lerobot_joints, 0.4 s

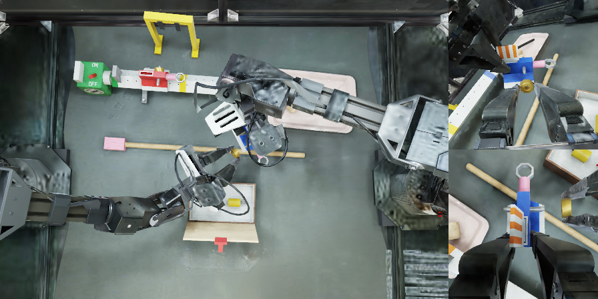R joints -23 27 -17 11 94 -141, 126 -56 127, -28 -17 -95, -48 88 -2, 14. L joints -9 18 34 115 47 -122, 70 -24 111, 55 -77 -32, -83 -45 -34, 21. Camera -1 4 897, 10 -1 -99, 0 -100 1
{"right_j1.pos": -23.2, "right_j2.pos": 26.9, "right_j3.pos": -16.9, "right_j4.pos": 11.3, "right_j5.pos": 94.3, "right_j6.pos": -141.3, "right_grip.pos": 23, "left_j1.pos": -8.8, "left_j2.pos": 17.6, "left_j3.pos": 33.7, "left_j4.pos": 114.7, "left_j5.pos": 47.0, "left_j6.pos": -121.6, "left_grip.pos": 35}

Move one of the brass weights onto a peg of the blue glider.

{"right_j1.pos": -23.2, "right_j2.pos": 26.9, "right_j3.pos": -16.9, "right_j4.pos": 11.3, "right_j5.pos": 94.4, "right_j6.pos": -141.3, "right_grip.pos": 0, "left_j1.pos": -8.4, "left_j2.pos": 17.8, "left_j3.pos": 32.2, "left_j4.pos": 112.9, "left_j5.pos": 46.1, "left_j6.pos": -119.6, "left_grip.pos": 0}
